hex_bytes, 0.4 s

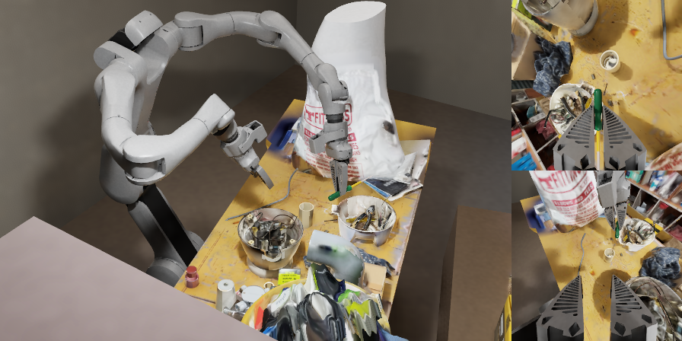R 22 1099 1556, 40 87 30, 60 0 -80, 67. L 288 1193 1626, 12 94 -33, -39 35 85, 18. Camera 1308, 0 56 83, 100 0 0

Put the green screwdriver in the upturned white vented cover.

8008008008008008006B06E265487F97F71892EFFF
